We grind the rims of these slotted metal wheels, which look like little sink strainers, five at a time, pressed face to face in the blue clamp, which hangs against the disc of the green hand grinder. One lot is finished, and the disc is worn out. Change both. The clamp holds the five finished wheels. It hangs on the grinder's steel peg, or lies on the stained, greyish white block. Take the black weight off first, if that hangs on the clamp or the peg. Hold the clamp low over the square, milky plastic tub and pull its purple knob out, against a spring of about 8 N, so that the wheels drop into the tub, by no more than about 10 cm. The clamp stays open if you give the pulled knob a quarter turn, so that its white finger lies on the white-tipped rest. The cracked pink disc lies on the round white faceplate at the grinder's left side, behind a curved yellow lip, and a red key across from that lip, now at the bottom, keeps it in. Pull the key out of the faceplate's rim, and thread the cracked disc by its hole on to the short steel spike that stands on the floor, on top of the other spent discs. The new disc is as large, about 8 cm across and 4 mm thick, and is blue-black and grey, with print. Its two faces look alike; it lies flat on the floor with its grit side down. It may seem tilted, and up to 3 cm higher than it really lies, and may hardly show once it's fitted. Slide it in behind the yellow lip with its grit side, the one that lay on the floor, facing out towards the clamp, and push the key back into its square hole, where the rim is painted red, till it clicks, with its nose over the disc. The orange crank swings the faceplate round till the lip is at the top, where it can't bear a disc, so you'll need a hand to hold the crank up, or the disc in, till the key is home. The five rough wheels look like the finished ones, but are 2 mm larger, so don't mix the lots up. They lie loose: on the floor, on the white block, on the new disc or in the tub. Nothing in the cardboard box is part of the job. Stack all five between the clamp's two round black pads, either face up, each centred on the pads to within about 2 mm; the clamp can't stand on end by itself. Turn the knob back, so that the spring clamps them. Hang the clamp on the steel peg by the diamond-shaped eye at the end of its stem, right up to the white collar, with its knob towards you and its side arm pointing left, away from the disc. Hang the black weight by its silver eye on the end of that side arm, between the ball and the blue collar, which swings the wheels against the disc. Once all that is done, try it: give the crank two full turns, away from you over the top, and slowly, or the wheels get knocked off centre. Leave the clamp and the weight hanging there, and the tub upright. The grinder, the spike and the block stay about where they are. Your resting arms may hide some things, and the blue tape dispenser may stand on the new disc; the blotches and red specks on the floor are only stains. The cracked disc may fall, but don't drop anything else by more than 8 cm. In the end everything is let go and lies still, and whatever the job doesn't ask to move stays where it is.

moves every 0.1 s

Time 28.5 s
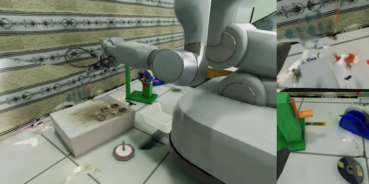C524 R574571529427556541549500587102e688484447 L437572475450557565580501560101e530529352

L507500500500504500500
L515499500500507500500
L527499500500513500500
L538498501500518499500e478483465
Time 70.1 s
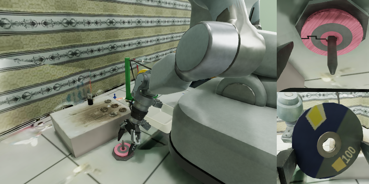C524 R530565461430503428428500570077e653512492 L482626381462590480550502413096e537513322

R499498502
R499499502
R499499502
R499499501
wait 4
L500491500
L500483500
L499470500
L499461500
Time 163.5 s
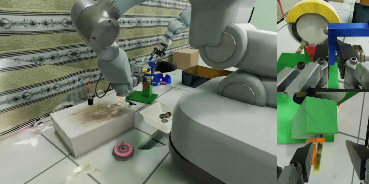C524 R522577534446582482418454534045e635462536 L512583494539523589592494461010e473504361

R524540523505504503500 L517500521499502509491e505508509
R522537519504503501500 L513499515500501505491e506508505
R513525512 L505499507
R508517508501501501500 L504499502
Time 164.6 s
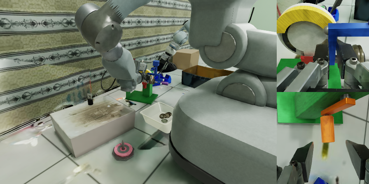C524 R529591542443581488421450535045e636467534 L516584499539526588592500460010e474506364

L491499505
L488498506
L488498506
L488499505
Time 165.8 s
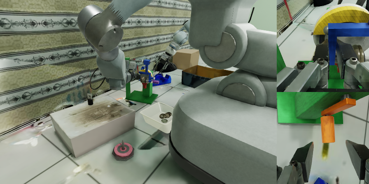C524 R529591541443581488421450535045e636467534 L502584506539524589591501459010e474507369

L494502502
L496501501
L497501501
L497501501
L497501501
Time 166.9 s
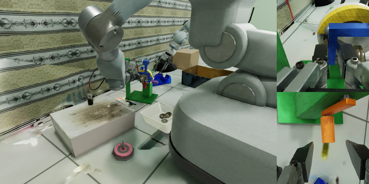C524 R529591541443581488421450535045e636467534 L501584507539524589592500460017e474507370

L500500498500500500516
L501500496500501500505
L497498488
L494496481
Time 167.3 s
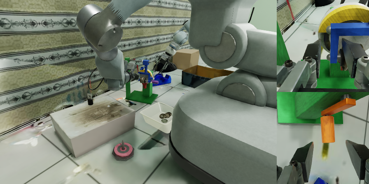C524 R529591541443581488421450535045e636467534 L499583504539524589592501460027e474506367

L488494472e499493474
L485492468499500500500e499491469
L471494467497499501500
L463495468494499502500
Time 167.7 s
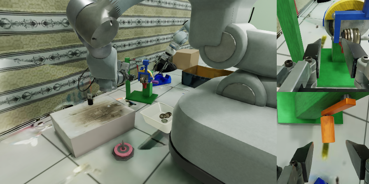C524 R529591541443581488421450535045e636467534 L490581492538528588592500461027e472501357

L453494465492499503500
L448490461492499503500
L447490457493499503508
L449491455493499503508e496476474
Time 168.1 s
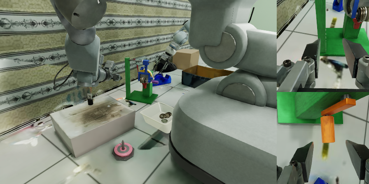C524 R529591541443581488421450535045e636467534 L470578475535539585592499462031e467489347

L450494453491499503510e498477476
L450495451491499503506
L452499449491500504509
L451503448490499504506
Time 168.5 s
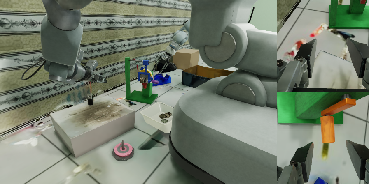C524 R529591541443581488421450535045e636467534 L450577455533551579593499462041e466481339

L454512449488499505508
L457518450487499506505
L468523461489499505500
L476526469490498504500e502505501
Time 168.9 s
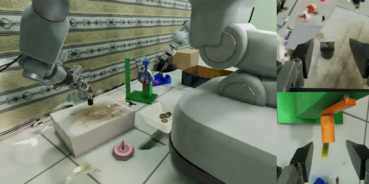C524 R529591541443581488421450535045e636467534 L436583439528564571593500464047e466476337

L487522480492499502500e502507502
L493515488495499501500
L497507494
L500503498
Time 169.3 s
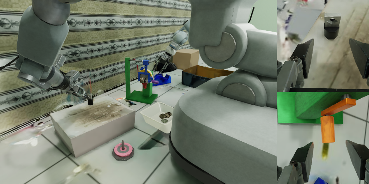C524 R529591541443581488421450535045e636467534 L432589433525571566594500465047e466479338

L501502499
L501502499
L501501499
L501501499
hold
L503507505
L506513511
L509520519
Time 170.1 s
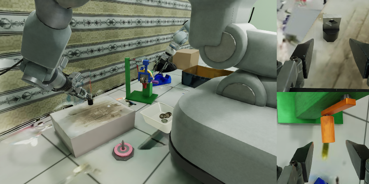C524 R529591541443581488421450535045e636467534 L433593437525571566594500465047e466481340

L509525522
L507520518
L503513511
L498506503
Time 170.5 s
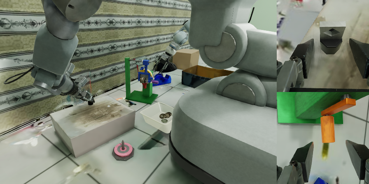C524 R529591541443581488421450535045e636467534 L436600443525571566594499465047e466486345

L499502501
L499500500500500500466
L499501500500500500466
L499500501500500500475
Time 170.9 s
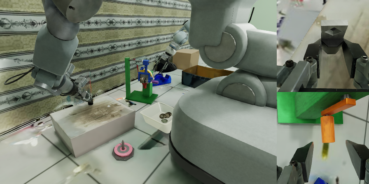C524 R529591541443581488421450535045e636467534 L436600443525571566594499465026e466487346

L500500501500500500488
L500500501500500500488
L500500501500500500488
L500492500
L500484500
L504478505
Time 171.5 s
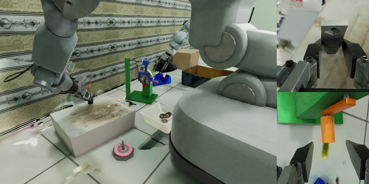C524 R529591541443581488421450535045e636467534 L436598442525571565594499465026e466485344

L509477511
L524482521501502498490
L533487527501503498490
L546487534501504498490
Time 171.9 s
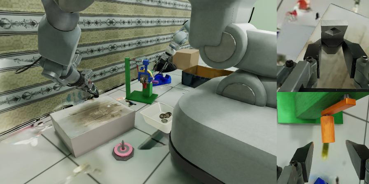C524 R529591541443581488421450535045e636467534 L445592450527571565593497464026e466482342

L554486535501504498490
L559482535501503499490
L561481533501503500490
L565480530501503500490e506507495
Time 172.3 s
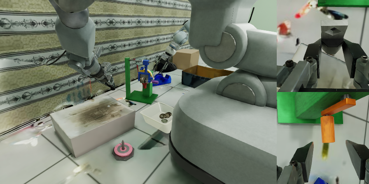C524 R529591541443581488421450535045e636467534 L467586462529572563592497461026e466483342

L564480528e507511497
L563478528502502500490
L561478526502502501490
L552480520
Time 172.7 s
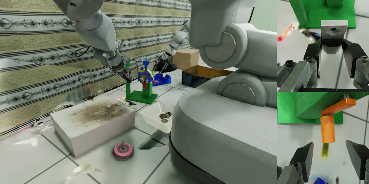C524 R529591541443581488421450535045e636467534 L489579473528572564592499460026e468487342

L546483515
L530489510
L522492507
L510496503
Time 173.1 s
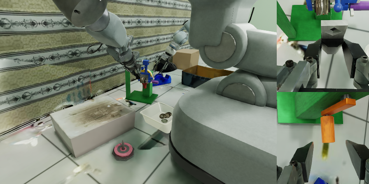C524 R529591541443581488421450535045e636467534 L500576476529571564591499459026e469489344

L505498501
hold
hold
L503500503
L504500505
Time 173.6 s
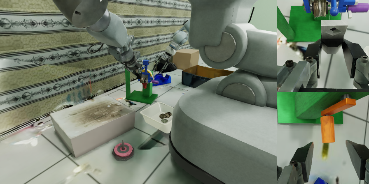C524 R529591541443581488421450535045e636467534 L501576477530571564591499459026e469490344

L505500506
L503501505
L503501506
L502500508
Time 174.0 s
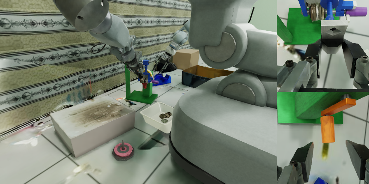C524 R529591541443581488421450535045e636467534 L503576479530571564591498459026e469492346

L502499509
L502499510
L502499510
L502500510
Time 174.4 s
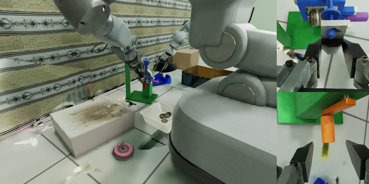C524 R529591541443581488421450535045e636467534 L505576483530571564591498459026e469494349

L501500506
L499500503
L498500501
hold
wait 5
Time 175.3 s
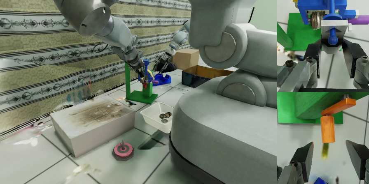C524 R529591541443581488421450535045e635467535 L505576484530571564591499459026e469494350

R495506499
R491513497500501500500
R485522495 L500502500
R483528494 L500504501
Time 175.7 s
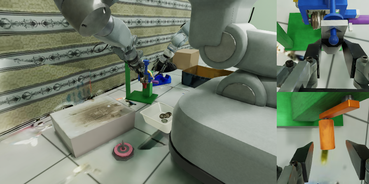C524 R526595540443581488421450535045e632470535 L505576484529571564591499459026e469494350

R486523497 L501504501
R493516499 L502504500
R498508502 L501502500
R499504500 L501502500e496496502
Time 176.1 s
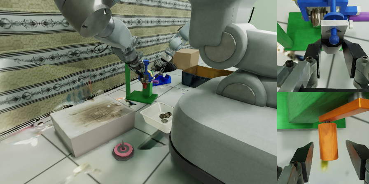C524 R522601540443581489421450536045e626474535 L505577484529571564591499459026e469495351

R500502499500501500465 L501501500500500499521e496496502
R499502498500501500465 L500501499500500499521
R500502497499500500475 L500502498500500500517
R500501498499500500488 L500502498500500500505
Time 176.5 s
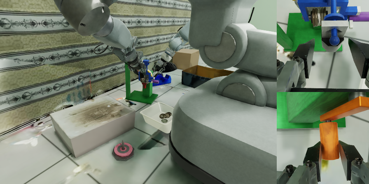C524 R522602540443581489421450536024e626475535 L505577485530571564591499459044e468494351

R500501498500500500488
R499501498500500499488
hold
hold
